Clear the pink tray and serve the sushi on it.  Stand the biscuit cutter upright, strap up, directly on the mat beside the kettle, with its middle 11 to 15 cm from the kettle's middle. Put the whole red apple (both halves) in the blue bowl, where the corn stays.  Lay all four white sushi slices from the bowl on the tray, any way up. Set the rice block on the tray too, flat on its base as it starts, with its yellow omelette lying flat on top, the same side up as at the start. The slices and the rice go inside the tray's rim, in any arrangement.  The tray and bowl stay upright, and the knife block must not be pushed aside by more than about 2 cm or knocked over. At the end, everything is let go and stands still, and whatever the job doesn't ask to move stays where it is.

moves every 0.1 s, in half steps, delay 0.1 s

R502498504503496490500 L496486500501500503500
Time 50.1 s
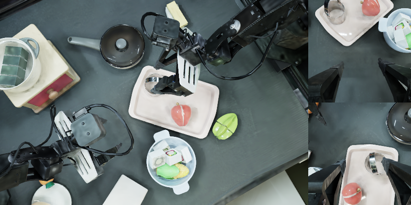C580 R498653289433572483514535593060 L477658259562572533553494415059

R501498503503496490500 L495478497500502504500
R499494506504498484500 L490456494496502502500
R496488500504496477500 L482434487494502503500
R495488497505496471500 L469422482493502505500
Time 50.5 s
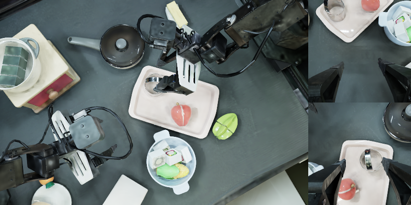C580 R500655291440579485512527596060 L474656258558575531549498413059

R494490494503498474500 L470432483494500503500
R495490493502496476477 L461442480495502504500
R495490493507492476477 L448450478497506505500
R493488496507492476487 L450456479497506505500
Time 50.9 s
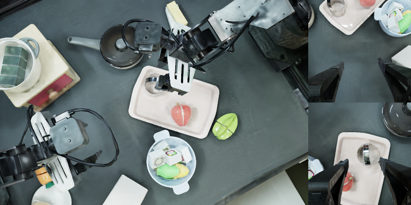C580 R501655291456589487512520597044 L467646254555579528547499412059

R493488496507494479500 L450468479496504507500
R493488496506494481500 L454476481498504508500
R490488497504494484500 L457480483499504506500
R490488497504494489500 L467484486500504504500
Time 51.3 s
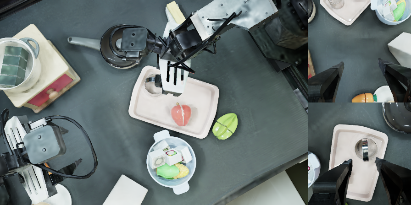C580 R502655291470595491510513599037 L458641250553581525543499410059

R489488499502496492500 L474488490
R490486497503496490500 L479492493498502503500
R489486496503496490500 L482492495
R490488497503496490500 L484492496498500503500
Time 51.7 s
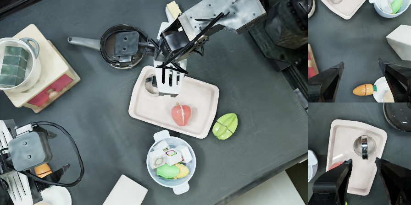C580 R502655291479598493508509599037 L454639248551583523541500409059

R490488497505496491500 L484492496
R490488497505494491500 L487492495501502503500
R490486497504494493500 L489492496
R490486497506492485500 L493498496
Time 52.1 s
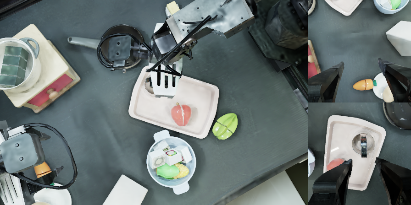C580 R502655291487599496506504600037 L451638247550583523541500409059

R492486498509490475500
R492486498508492477500
R492486498507494483500
R490486497501496494500
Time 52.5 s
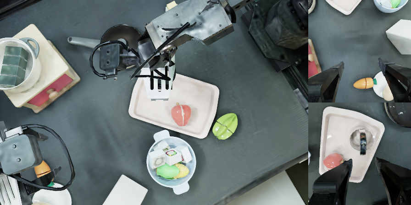C580 R503655292502600502501498600037 L450638247550584523541500409059

R490488497
R490486497
R489486496
R490488497
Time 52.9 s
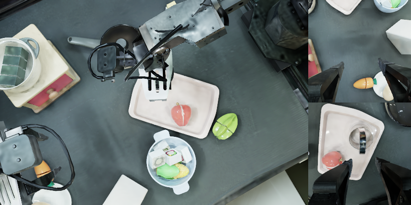C580 R503655292505600503500497600037 L450638247550584523541500409059

R491488495
R493488496
R495490497
R495492497
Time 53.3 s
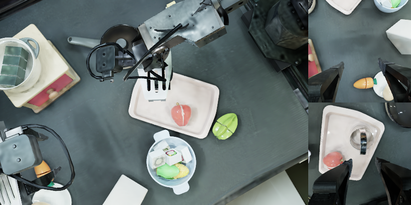C580 R502655291504600502499498600037 L450638247550584523541500409059

R498496499
R498496499
R500496500
R500496500
R500496500
R500496500
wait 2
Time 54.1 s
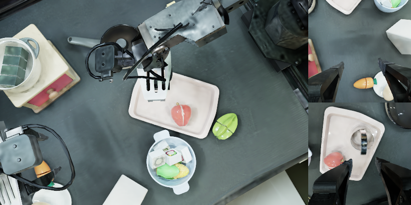C580 R502654291503600502499498600037 L450638247550584523541500409059

hold
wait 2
R500522504
R498544508503502499500
R502558508
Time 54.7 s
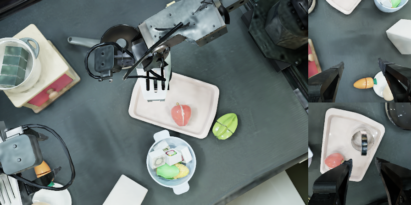C580 R500655291501600501499499600037 L450638247550584523541500409059

R506568506503500495500
R509564505504502493500
R509556505504502493500
R510540506502502492500
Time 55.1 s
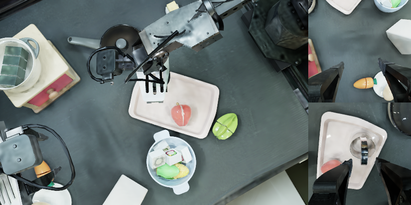C580 R500661291501600502499498600037 L450638247550584523541500409059

R510530506502502492500
R505520503503500495477
R502516501502500497477
R502516501502500497473
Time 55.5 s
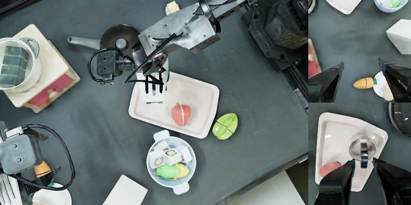C580 R500663291501600502500498600022 L450638247550584523541500409059

R503516502502502497484
R504516500502500497489
R503516502502500497489
R503516502503500495489
R503490502502500497490
R503464502501500498490
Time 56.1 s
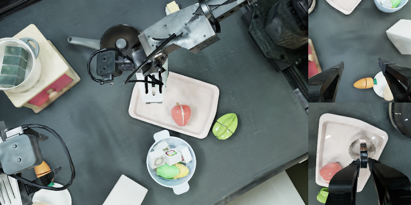C580 R500663291501600502500498600012 L450638247550584523541500409059

R502438501
R497416498
R497422498
R498438499499502502490
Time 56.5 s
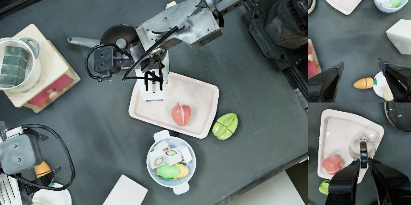C580 R501655292503600503500497600012 L450638247550584523541500409059

R498460499
R497474498
R497482498
R497484498
